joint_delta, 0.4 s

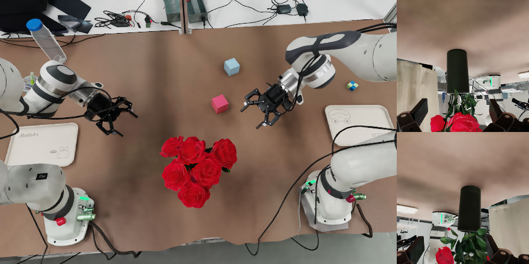R joints 13 -9 7 -154 66 107 31, 235 -210 225, -45 75 -48, -83 -55 -8, 88. L joints 1 -9 -15 -153 -60 101 -29, 238 249 226, -49 -73 -47, 81 -58 6, 89. Camera -224 12 1085, 44 -2 -90, -7 -100 -1

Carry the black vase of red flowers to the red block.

R548542540432689543434500 L457539461428343554551500
